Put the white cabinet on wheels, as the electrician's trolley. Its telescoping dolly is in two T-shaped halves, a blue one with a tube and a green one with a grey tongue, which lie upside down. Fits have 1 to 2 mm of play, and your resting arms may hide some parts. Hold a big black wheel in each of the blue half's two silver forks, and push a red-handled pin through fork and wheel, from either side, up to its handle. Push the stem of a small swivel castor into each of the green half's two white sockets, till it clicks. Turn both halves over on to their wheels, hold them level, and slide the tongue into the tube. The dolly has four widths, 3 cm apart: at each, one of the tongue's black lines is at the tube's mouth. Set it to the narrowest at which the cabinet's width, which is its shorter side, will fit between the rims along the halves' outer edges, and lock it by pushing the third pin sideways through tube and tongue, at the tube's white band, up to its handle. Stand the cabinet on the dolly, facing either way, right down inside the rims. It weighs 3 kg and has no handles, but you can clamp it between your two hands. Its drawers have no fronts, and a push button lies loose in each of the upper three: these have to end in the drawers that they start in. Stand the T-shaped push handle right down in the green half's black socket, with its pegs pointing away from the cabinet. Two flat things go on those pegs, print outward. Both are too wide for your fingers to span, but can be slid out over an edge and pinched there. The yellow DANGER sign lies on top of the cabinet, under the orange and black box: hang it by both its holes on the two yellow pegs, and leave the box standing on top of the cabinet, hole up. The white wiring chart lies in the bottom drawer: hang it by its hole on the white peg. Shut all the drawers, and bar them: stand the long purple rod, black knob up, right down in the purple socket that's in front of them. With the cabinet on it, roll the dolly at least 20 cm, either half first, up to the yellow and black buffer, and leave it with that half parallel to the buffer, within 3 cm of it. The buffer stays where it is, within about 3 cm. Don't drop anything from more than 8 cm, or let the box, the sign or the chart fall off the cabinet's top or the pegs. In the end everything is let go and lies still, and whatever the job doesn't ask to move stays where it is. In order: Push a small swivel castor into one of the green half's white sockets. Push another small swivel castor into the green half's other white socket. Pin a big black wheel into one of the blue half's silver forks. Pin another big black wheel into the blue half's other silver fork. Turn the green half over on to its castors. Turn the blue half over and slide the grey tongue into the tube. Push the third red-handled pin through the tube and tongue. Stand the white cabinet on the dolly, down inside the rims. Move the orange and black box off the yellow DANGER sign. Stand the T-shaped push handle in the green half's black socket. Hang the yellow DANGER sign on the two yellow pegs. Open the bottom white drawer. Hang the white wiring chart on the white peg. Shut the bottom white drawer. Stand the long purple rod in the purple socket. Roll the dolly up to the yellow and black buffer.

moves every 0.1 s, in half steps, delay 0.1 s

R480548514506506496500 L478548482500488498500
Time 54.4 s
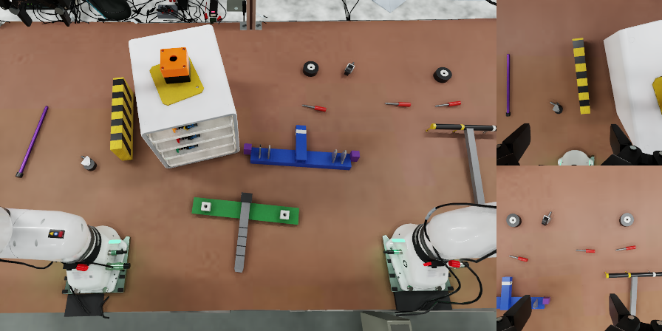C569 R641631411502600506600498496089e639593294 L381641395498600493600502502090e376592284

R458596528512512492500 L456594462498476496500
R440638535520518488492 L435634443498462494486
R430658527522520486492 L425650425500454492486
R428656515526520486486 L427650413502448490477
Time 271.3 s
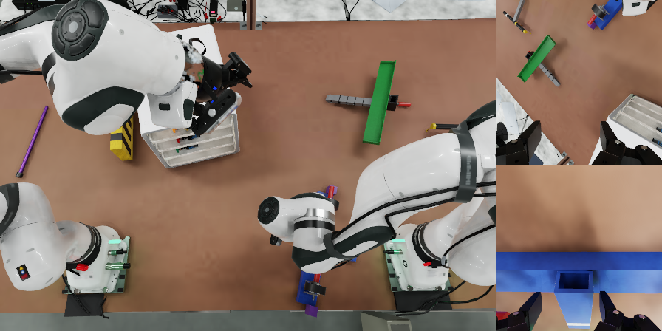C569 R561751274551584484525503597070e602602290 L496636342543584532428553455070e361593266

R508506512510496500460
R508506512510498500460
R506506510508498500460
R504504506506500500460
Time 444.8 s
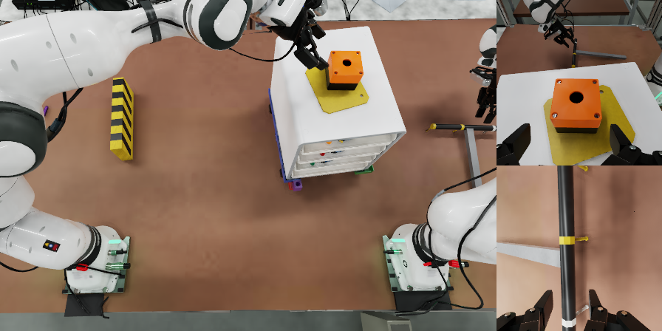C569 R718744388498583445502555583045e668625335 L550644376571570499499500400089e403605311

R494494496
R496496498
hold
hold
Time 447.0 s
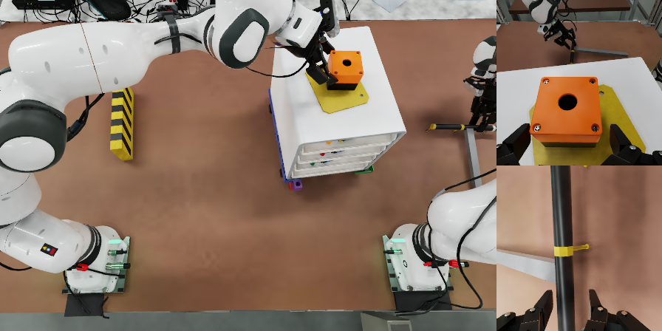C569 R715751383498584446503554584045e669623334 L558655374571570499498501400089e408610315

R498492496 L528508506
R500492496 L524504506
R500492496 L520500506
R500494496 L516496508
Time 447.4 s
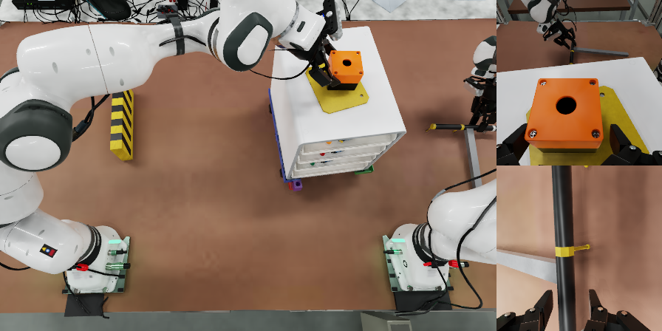C569 R715750383498584446503554584045e669623334 L560657374571570499498500400089e410611316

L514496508
R500500498500500500460 L512496506500500500460
R500502500500500500460 L508500502500500500460
R500502500500500500460 L504500500498502500460
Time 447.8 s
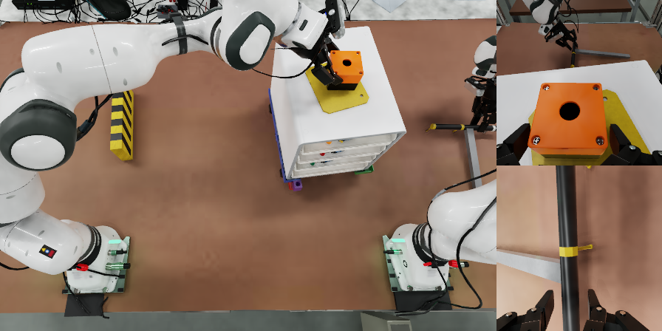C569 R715749383498584446503554584034e668622333 L561656375572570499498501400082e411612316

R500502502500500500474 L500502498498502502460
R500502502500500500479 L496502498500502502460
R500502502500500500479 L496502498500502502460
R500502502500500500479 L496502498
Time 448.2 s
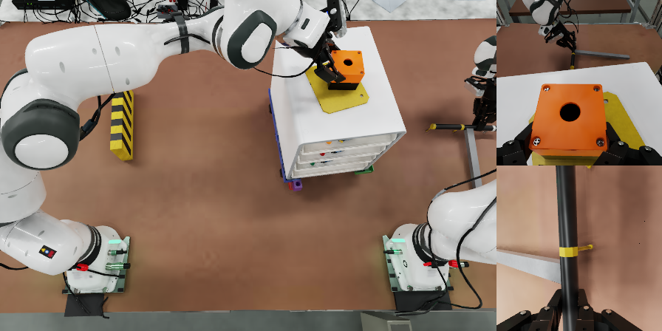C569 R715749383498584446503554584021e668622333 L562656375572570499498500400074e412613317

L496502498
L496502498
L498502498
L498502498
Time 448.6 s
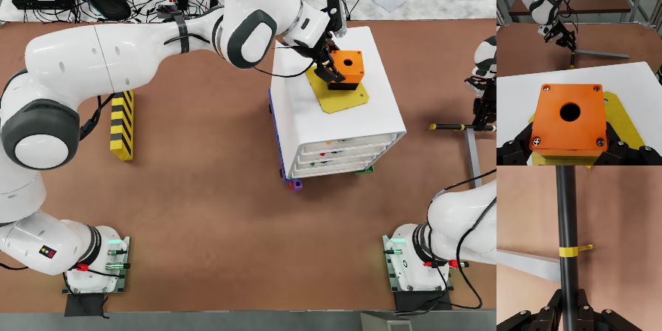C569 R715749383498584446503554584021e668622333 L562656375571570499498500400074e412613317

L498502498
L498502498
L498502498
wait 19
R502474502 L488462512500496500490
R502444502 L476422526500494500490
R496402508504504492490 L441416569500488500490
R488362510506510484490 L411414615500480498490
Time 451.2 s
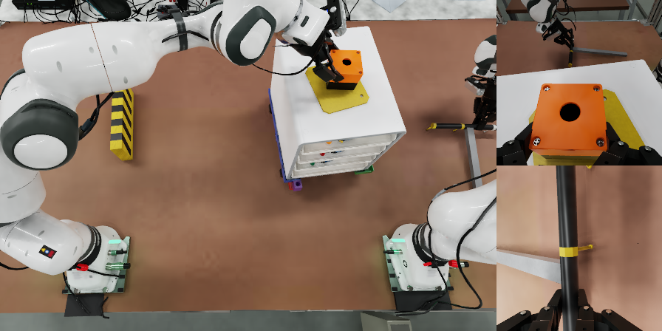C569 R716748384499585447504553585021e668621333 L560654376570571498497500400074e411613317

R464328518508520472490 L391442641500476496490
R442306521512526462490 L387470649498476494490
R422306523516530458490 L415504613498482492490
R408314519518532456490 L441532575500486492490
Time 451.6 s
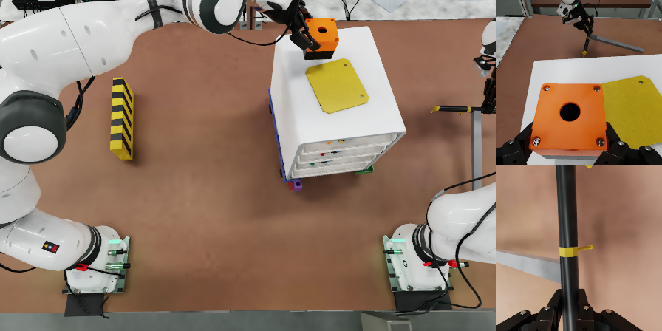C569 R712729393506588454521544587021e662614328 L544649397569573506507501400074e405611318

R400326507518532458490 L476538534500492492490
R398334499520534458490 L498530512502494490490
R396340491522534460490 L508514504502496490490
R394344483526536460490 L510504504502496490490
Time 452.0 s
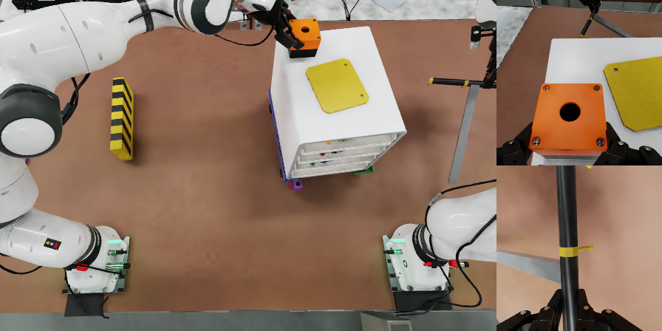C569 R696705401519591463545525586021e651604318 L538657403568573507511500401074e402611320

R392346473528536462490 L508502504502496492490
R390346463528536462490 L508502504502496492490
R390350451530534464490 L506502504500496492490
R390352445532534466490 L506502504500496492490
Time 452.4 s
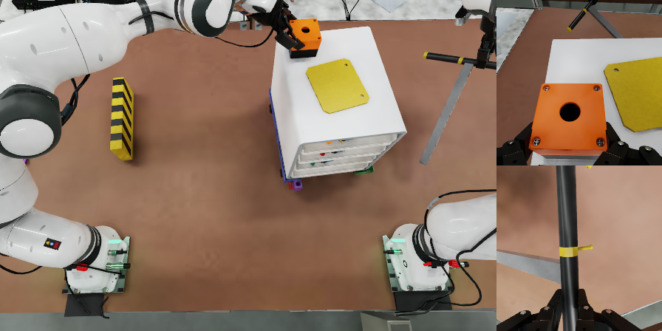C569 R678684404531591474564500577021e643598307 L538658403568573508511501401074e402610320

R391358435534534468490 L506502504500496492490
R391362429536534468490 L506502504500496492490
R393366419538534470490 L506502506500496492490
R393372413538532470490 L506502506500498492490
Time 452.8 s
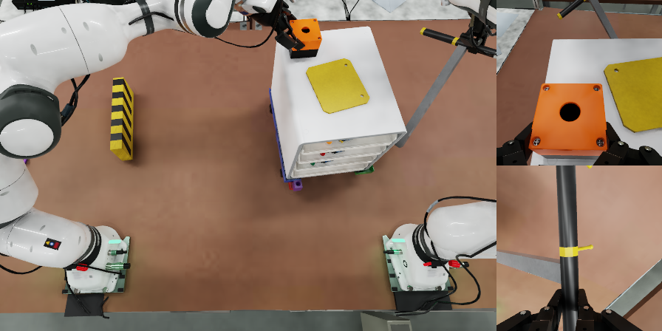C569 R658664401542590485575475562021e637594294 L538658403569572508511501401074e402610320

R393378405540532472490 L506502506500498492490
R395384399542532472490 L506502506500498492490
R401404395546532474490 L506502506500496492490
R407420393546532474490 L506502506500496492490
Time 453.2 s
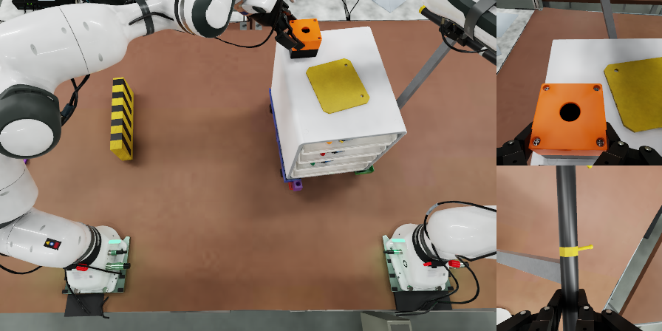C569 R637647391552586497579454540021e633592281 L538658403569572508511501401074e402610320

R435458405542530478490 L506500506500496494490
R461490420538526480490 L506500506500496494490
R495516442526518484490 L506500506500496494490
R516528460516512488490 L506500506500496494490
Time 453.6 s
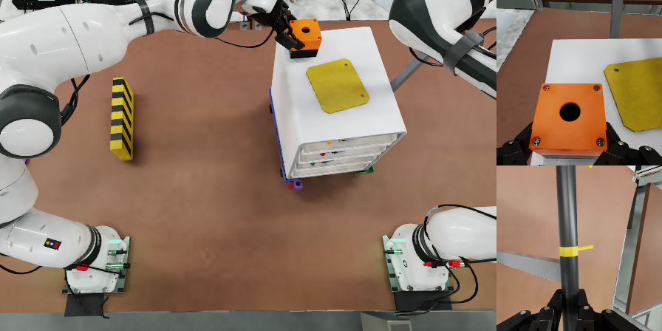C569 R622642380559580507579440516021e631592271 L538658403569572508511501401074e402610320

R526524476510506492490 L506500506500496494490
R528516482506502496490 L506500506500496494490
R524502482 L506500506500496494490
R524492482 L506500506500496494490
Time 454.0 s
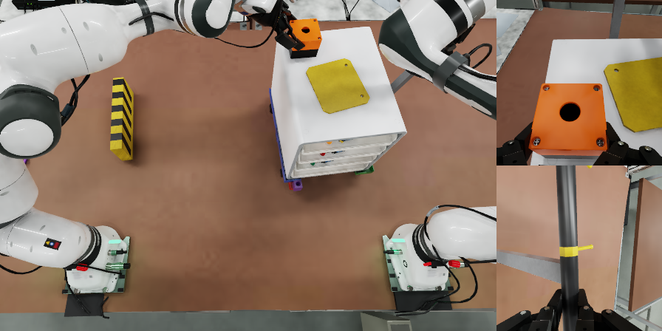C569 R621648379562578508577438511021e631592269 L538658403569572508511501401074e402610320

R524484480 L506500506500496494490
R524482480 L506500506500496494490
R524482480e512502472 L506500506500496494490
R524482480e512502472 L506500506500496494490
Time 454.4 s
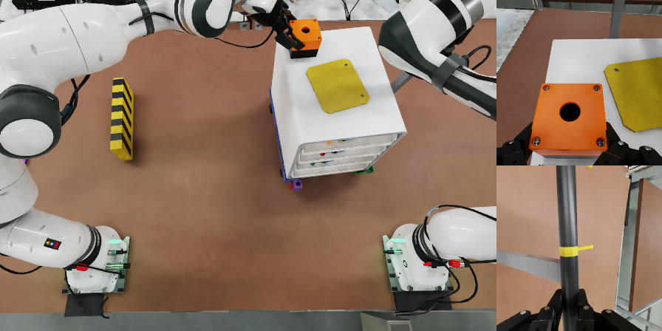C569 R622648379562578508577438511021e631593268 L538658403569572508511501401074e402610320

R520484482 L506500506500496494490
R512490486 L506500506500496494490
R506494490 L506500506500496494490
L506500506500496494490
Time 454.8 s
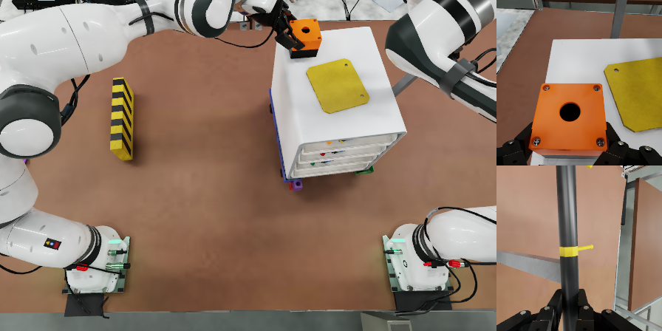C569 R624646376562578509577437509021e632593265 L538658403569572508511501401074e402610320

L506500506500496494490
R500502506 L506500506500498494490
R500502508 L506500506500498494490
R498502508 L506500506500498494490
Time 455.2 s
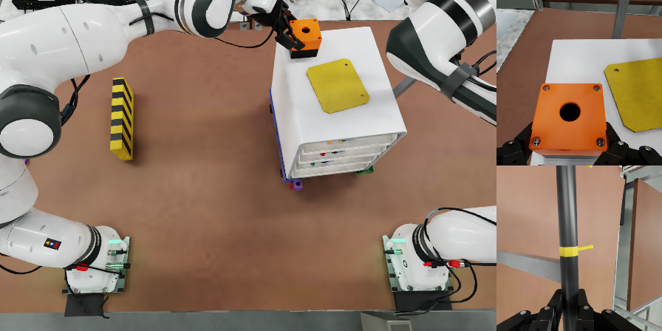C569 R625646376563577509577436509021e633593264 L538658403569572508511500401074e402610320

R496502506 L506500506500498494490
R496502506 L506500506500498494490
R496502506 L506500506500498494490
R496502506 L504500506500498494490
R496502506 L504500506502498494490
R496502504 L504500506502498494490
R496500504 L504500506502498494490
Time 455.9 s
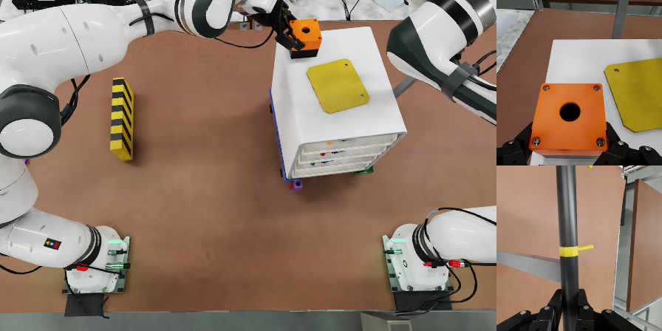C569 R625646376563577510577437510021e633593264 L538658403569572508511500401074e402610320

R496498504 L504500506500498494490
R496496504 L504500506500498494490
R498496502 L504500506
R498496500 L504500506
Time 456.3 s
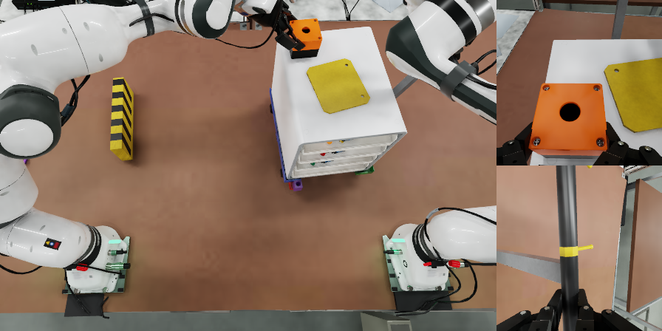C569 R625647377563577509577437510021e632593265 L538658403569572508511500401074e402610320

L504500506
L504500506
L504500506
L504500506
L504500506
R502510494 L504500506
R502516494500504498490 L504500506
R504522492 L504500506
R504520492 L504500506
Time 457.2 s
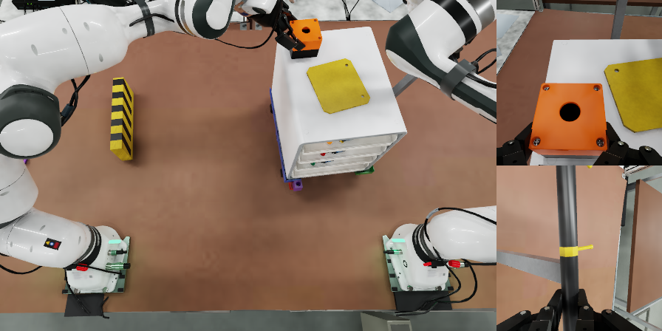C569 R624647377562578509577437510021e632593265 L538658403569572508511500401074e402610320

R504522490 L504500506
R504524488 L504500506
R504526488502504500490 L502500506
R504528488 L502500504
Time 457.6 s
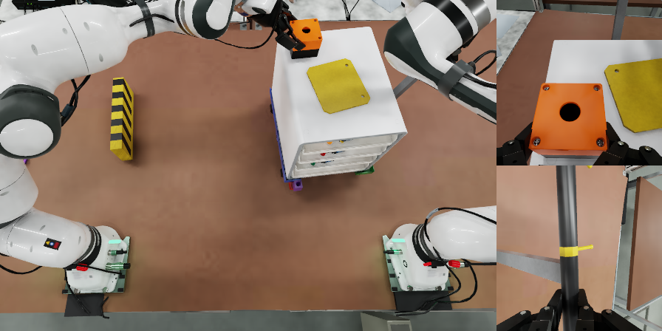C569 R625649376563577508577437510021e632593266 L538658403570571508511500401074e402610320

R502522492 L502500504
R500518494 L502500504
R500514496 L502500504
R498514496 L502500504
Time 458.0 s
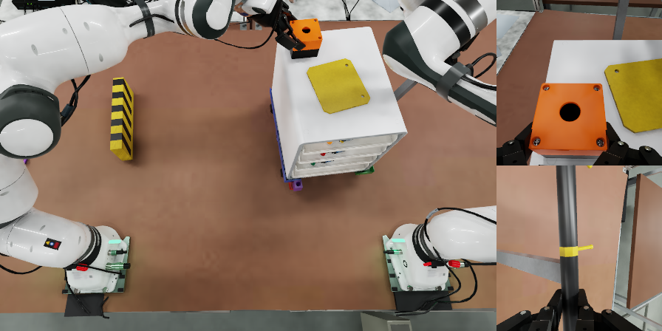C569 R625650376563577507576436510021e632593266 L538658403570571508512500401074e402610320

R498514496 L502500504
R500512494 L502500504
R500506494 L502500504
R500502492 L502500504
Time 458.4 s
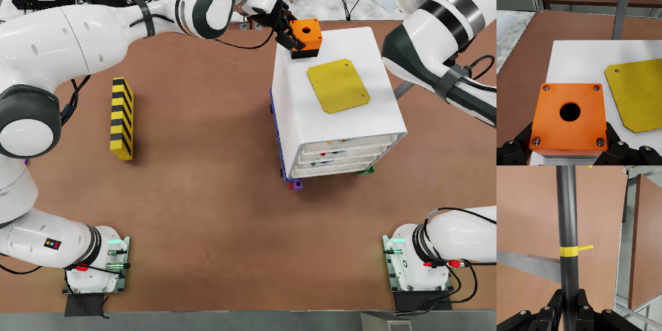C569 R625652376563577507577436509021e632593265 L538658403570571508512500401074e402610320

R500498492 L502500504
R502498492 L502500504
R502498492 L502500504
R502498492 L502500504
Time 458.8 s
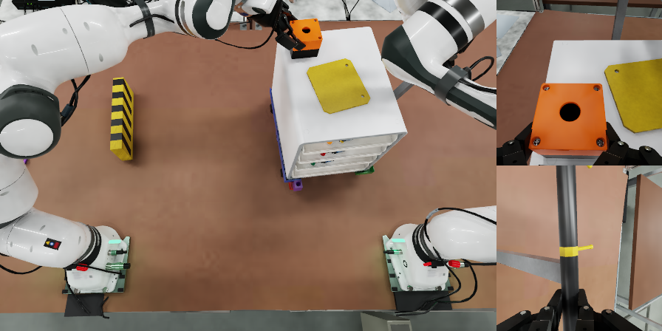C569 R625652376563577508577436509021e632593265 L538658403570571508512500401074e402610320

R500498494 L502500504
L502500504
L502500504
L502500504
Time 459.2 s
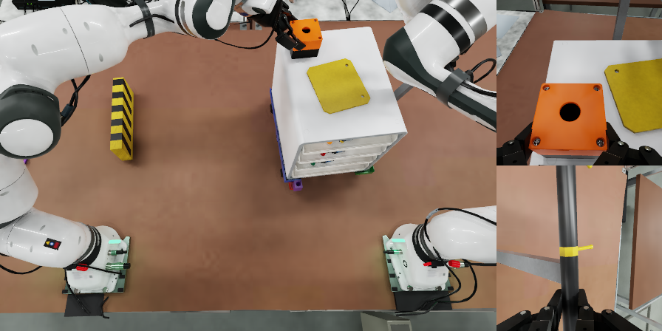C569 R625652375563577508577436508021e633593264 L538658403570571508512500401074e402610320

L502500504
L502500504
L502500504
L502500504
L502500504
L502500504
L502500504
L502500504
L502500504
L502500504
R498500498 L502500504
R498502494 L502500504
R498500496 L502500504
R500500496 L502500504
L502500504
L502500504
L502500504
L502500504
L502500504
L502500504
L502500504
L502500504
L502500504
L502500504
L502500504
L502500504
L502500504
L502500504
L502500504
L502500504
R500504498 L502500504
R500510500 L502500504
R500516500 L502500504
R500520502 L502500504
R500526502 L502500504
R500532502 L502500504
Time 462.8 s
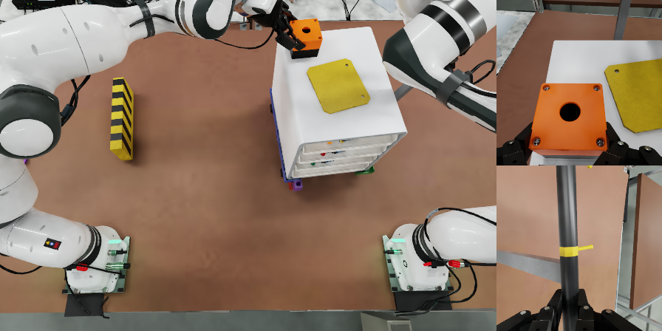C569 R625653374563577508577437509021e633593263 L538658403570571508511500401074e402610320

R500526502 L502500504
R500520500 L502500504
R500516500 L502500504
R500512500 L502500504
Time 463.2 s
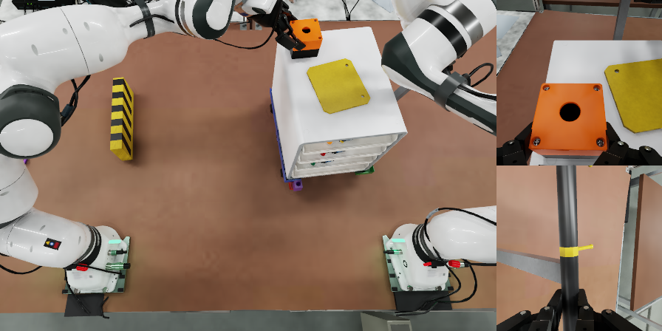C569 R625655375563577508577437510021e633593263 L538658403570571508511500401074e402610320

R500512500 L502500504
R500510500 L502500504
R500510502 L502500504
R500510502 L502500504
R500500500500500500490 L502500504
L502500504
L502500504
L502500504
R482500498500500494490 L502500504
R464502498500500488490 L502500504
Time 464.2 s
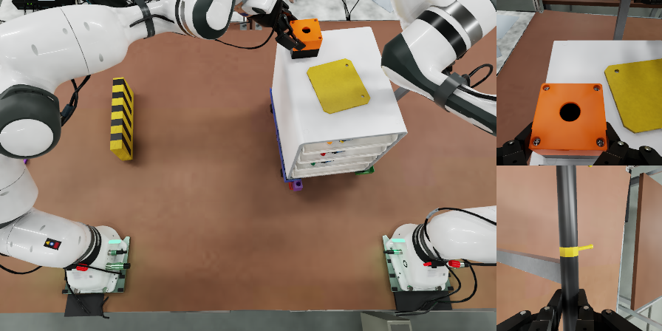C569 R625655374563577508577437509021e632593263 L538658403570571508511500401074e402610320

R446502496500502480490 L502500504
R436502499500500476490 L502500504
R434506507496500476490 L502500504
R436508515494502476490 L502500504
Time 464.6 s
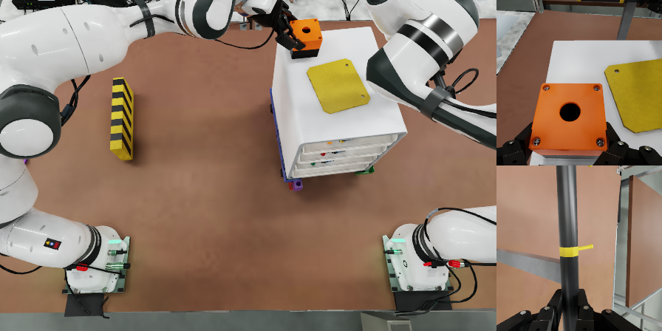C569 R619655371569572510572431506021e631593264 L538658403570571508511500401074e402610320

R446518520492502480490 L502500504
R456524522492502484490 L502500504
R470532524492502490490 L502500504
R480534522492502492490 L502500504
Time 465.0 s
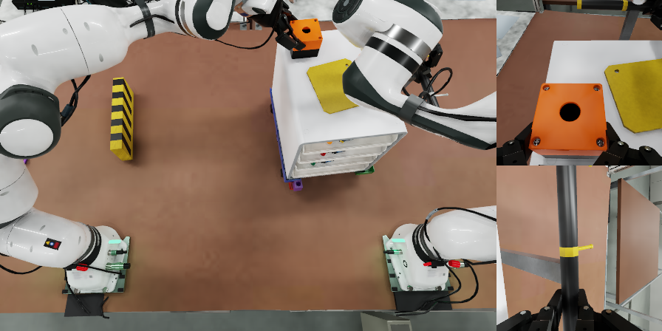C569 R612656370575566510566425505021e629593270 L538658403570571508512500401074e402610320

R486536522492502496490 L502500504
R488534520492500496490 L502500504
R488538520492500496490 L502500504
R488544520494500496490 L502500504
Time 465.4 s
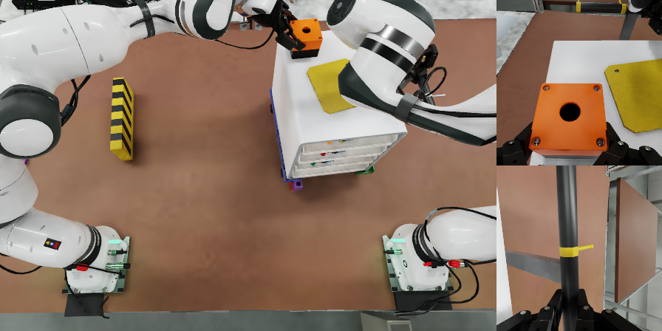C569 R611657371575565509565424505021e628593272 L538658403570571508512500401074e402610320

R488548518494500496490 L500500504
R488552518494500496490 L500500504
R488554518494500496490 L500500504
R490554518494500498490 L500500504
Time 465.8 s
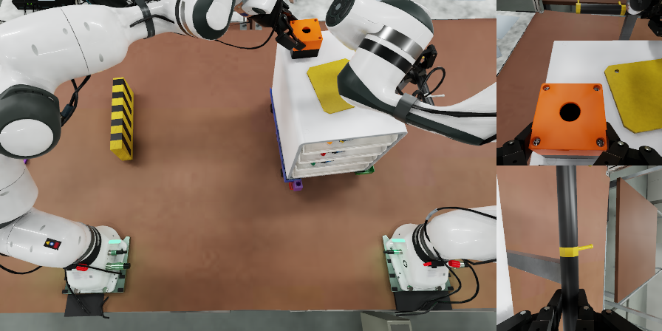C569 R611658371576565509565424505021e628593272 L538658403570571508512500401074e402610320

R490552518492500498490 L500500504
R490552518492500498490 L500500504
R490550518492500498490 L500500504
R490550518492500498490 L500500504
R490550518492500498490 L500500504
R490548518492500498490 L500500504
R488548518492500498490 L500500504
R488554518492500498490 L500500504
R488560518492500498490 L500500504
